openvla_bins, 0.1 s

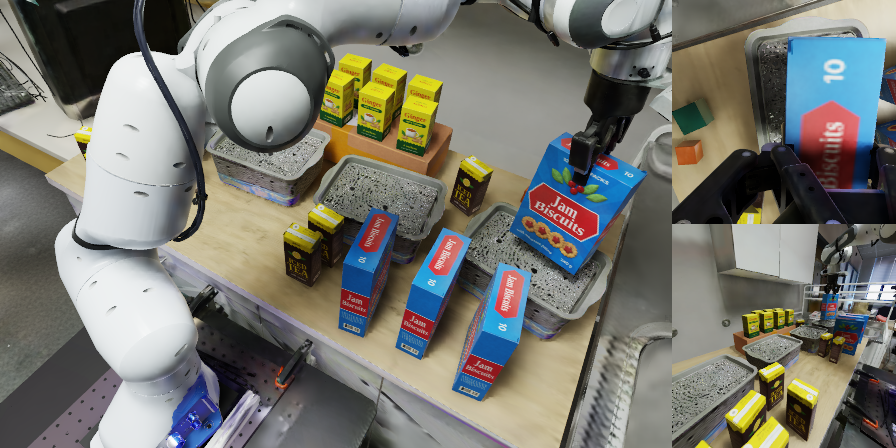R 395 -82 742, 8 74 67, -76 48 -44, 46. Camera 790, 2 -68 -73

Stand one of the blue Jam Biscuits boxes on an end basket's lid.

128 127 132 128 126 126 20
